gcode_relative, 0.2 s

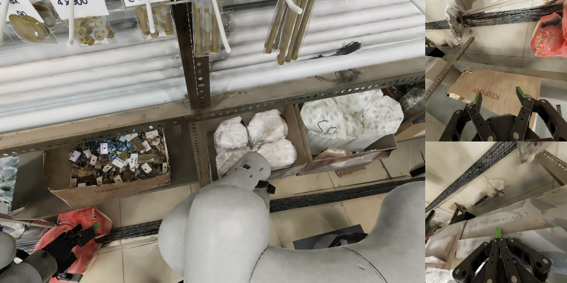R 317 -259 92, 48 -37 -80, 49 87 -12, 0. L 289 413 117, 60 -42 -68, 16 90 -41, 88. Camera 100 -10 1002, 43 -10 -90, -22 -98 0

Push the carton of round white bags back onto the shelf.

T1 G91 G1 X11.7 Y-1.2 Z1.1 A-0.2 B-0.7 C0.0 S0.0
